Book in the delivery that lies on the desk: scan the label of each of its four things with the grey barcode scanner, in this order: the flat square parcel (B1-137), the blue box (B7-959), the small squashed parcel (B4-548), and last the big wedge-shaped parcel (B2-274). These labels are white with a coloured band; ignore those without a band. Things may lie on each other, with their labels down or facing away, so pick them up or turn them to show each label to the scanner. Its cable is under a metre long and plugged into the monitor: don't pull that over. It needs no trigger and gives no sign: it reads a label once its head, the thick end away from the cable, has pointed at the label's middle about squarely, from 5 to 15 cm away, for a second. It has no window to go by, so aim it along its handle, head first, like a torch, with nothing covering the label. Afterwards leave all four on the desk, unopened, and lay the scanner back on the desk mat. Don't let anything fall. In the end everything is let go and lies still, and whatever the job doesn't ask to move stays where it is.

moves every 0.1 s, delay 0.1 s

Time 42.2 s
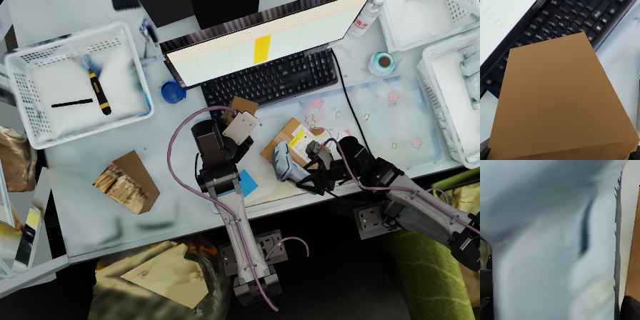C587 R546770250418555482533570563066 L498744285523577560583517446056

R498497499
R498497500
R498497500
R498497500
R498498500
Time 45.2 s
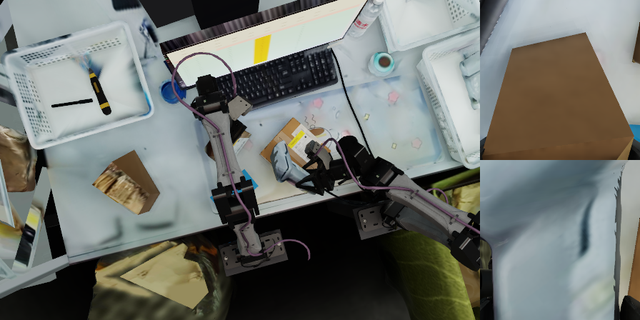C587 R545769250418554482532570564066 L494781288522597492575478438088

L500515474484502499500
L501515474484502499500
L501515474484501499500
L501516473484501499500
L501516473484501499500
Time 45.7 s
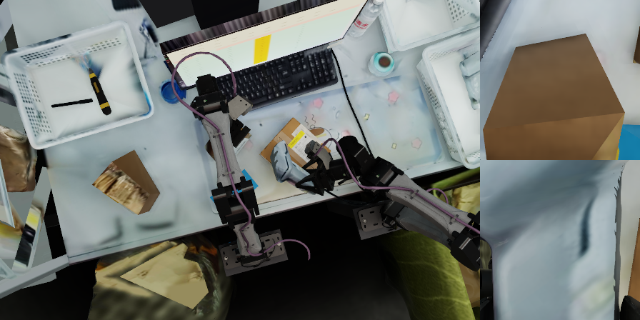C587 R545769250418554482532570564066 L494781288522597492575478438088

L501516473484501499500
L501516473484501499500
L500513474485501499500
L499508476487501500500
L496495482493501500500
L493483488498501501500
R499500499 L490470491503501502500
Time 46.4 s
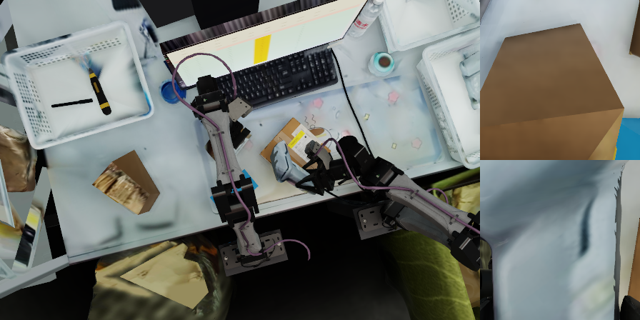C587 R545769250418554482532570564066 L494782286522597487575475438088

R497499499500499499490 L487457495508500503500
R495498498500498498490 L472454489508492505500
R492497499499497497490 L458455483507484506500
R492499499499497496490 L443467473503474506500
R493503498498497494490 L436477466499467506500
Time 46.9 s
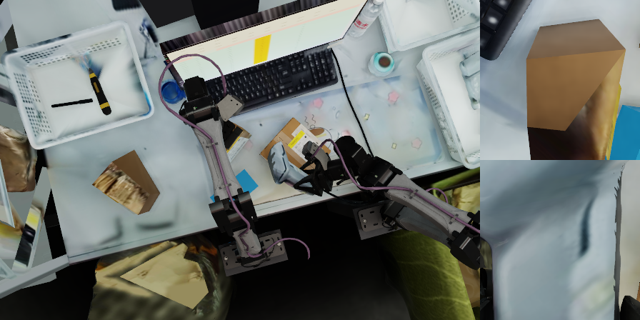C587 R542767249418554479529570565066 L483769285518598502583487445088

R494504496497497494490 L434484460497463505500
R494504496498497493490 L436486456496461505500
R494504496498497493490 L439485452496460505500
R494504496498497493490 L442485449496459505500
R495506497498498493490 L446485444496459505500
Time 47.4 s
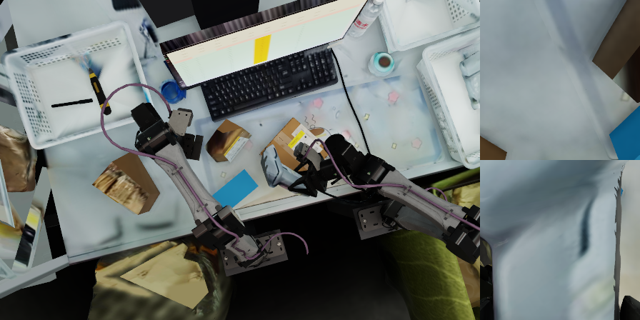C587 R538765247422556473527570566066 L455765271509599508599491492088

R495507497498498492490 L449485441496459505500
R495507497499498492490 L452485437497458505500
R495506497499498492490 L456486435497458505500
R497507498499499493490 L461492434496459504500
R499508498499499493490 L466498435495460503500
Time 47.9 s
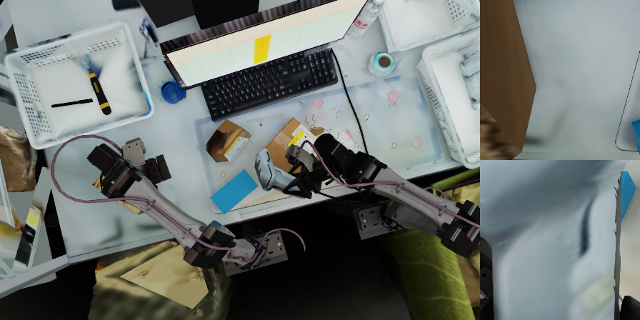C587 R535764245426559469527569567066 L433760248499600508589497545088

R501509500499500494490 L478513448494469500500
R502509501499501495490 L487524460494477498500
R503508502499501495490 L496523476495487497500
R503508502499502495490 L499518487496493498500
R503508502499502496490 L499510492497496500500
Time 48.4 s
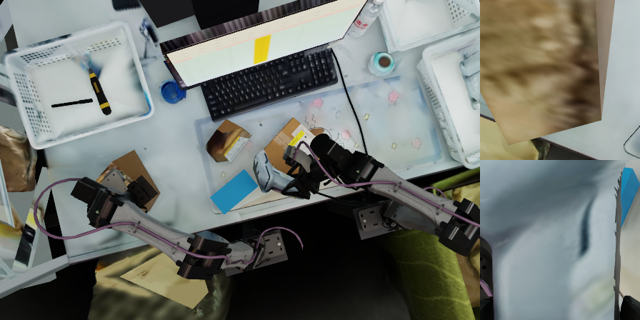C587 R534765245427560468527569567066 L426767234499600504573498568088

R503508502500502496490 L501507493497497499500
R503508502500502496490 L503505493496497499500
R503508502500502496490 L503504492496498499500
R503507502499501496490 L503504491496498498500
R503507501499501496490 L504504491497498498500
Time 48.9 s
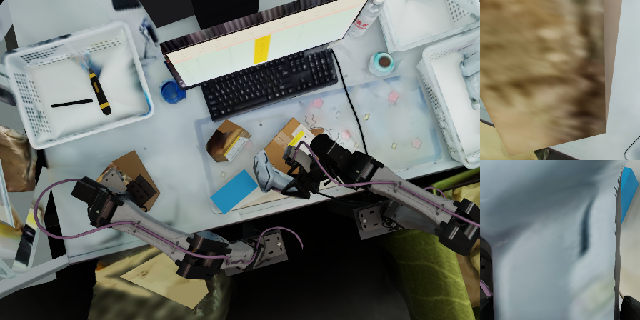C587 R534765245427561468528569567066 L426768235498600504573498569088

R503507501499501496490 L504504491497498498500
R502506501499501497490 L504504492497498498500
R502506502500501497490 L505504492496498498500
R502506502500501497490 L505504492496499498500
R502505502500501497490 L505504491496498498500
R502505501499501497490 L505504491497498498500
R502505501499501497490 L505504491497498498500
R502505501499501497490 L505503491497499498500
R501505501499501497490 L504502492497499498500
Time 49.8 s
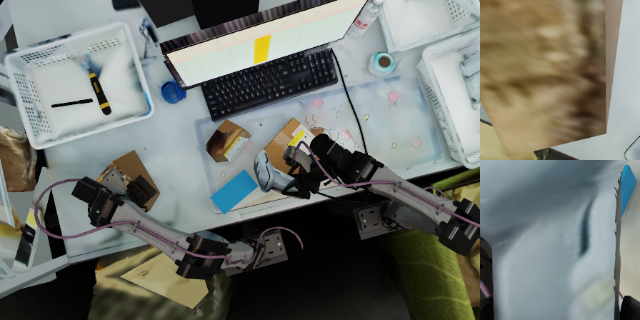C587 R535765245428561468528568567066 L426768234499600504572498569088

R501505501499501497490 L504502492496499498500
R501504502 L504502492496499498500
R501503501 L503502492497499498500
R501503501 L502502492497498499500
R501503501 L502502492497498499500
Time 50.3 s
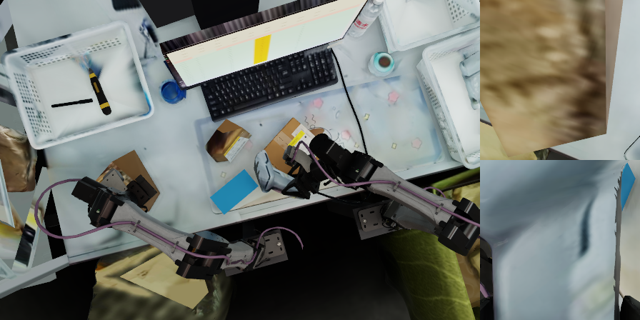C587 R535766245428562468529568567066 L426768234499600504572498569088

R501503501 L502502492497499499500
R501503501 L503502492497499499500
R501503501 L503502492497499499500
R501503501 L504502492497499498500
R500502501 L504502492496499498500
L504502492496499498500
L503502492497499499500
L502502492497498499500
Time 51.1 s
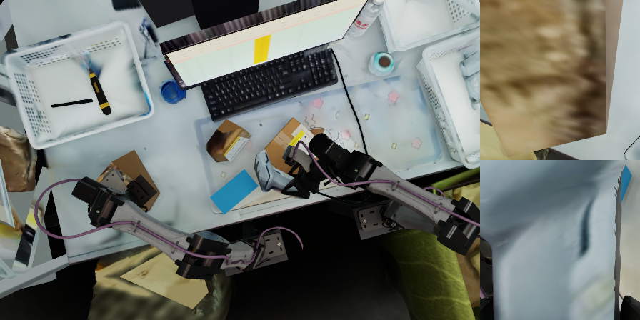C587 R535767245429563468531568567066 L426769234499600504572498569088

L502502492497498499500
L503504492497499498500
L503507492497499498500
L502514493497499498500
L502521493496499498500
L502528493496499498500
L501531493497499499500
L500531493497499499500
L501531494497499499500
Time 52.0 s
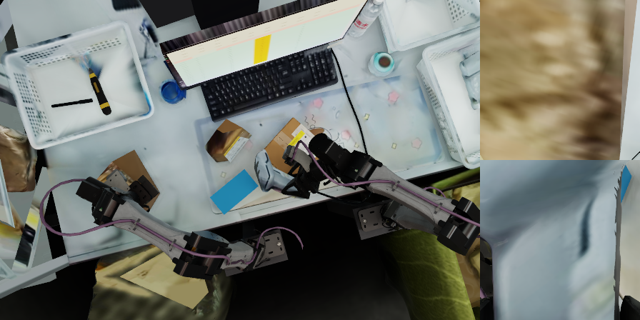C587 R535767245429563468531568566066 L426777234499600503572499569088

L501523495
L501519495
L502514495
L503511494498499497500
L504509493498499497460
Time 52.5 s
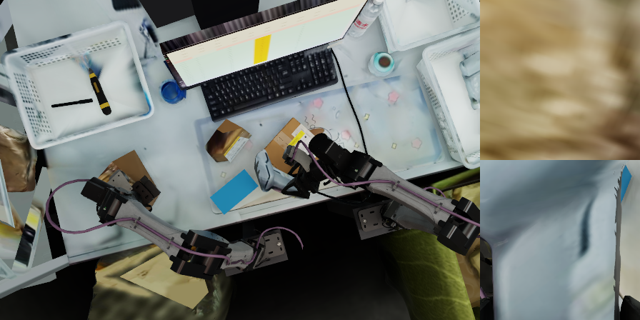C587 R535767245429563468531568566066 L425781234497600503572500569088

L505509493497499497460
L506509494497499496460
L507509494497499496460
L506509493497499496460
L506509493497499496460
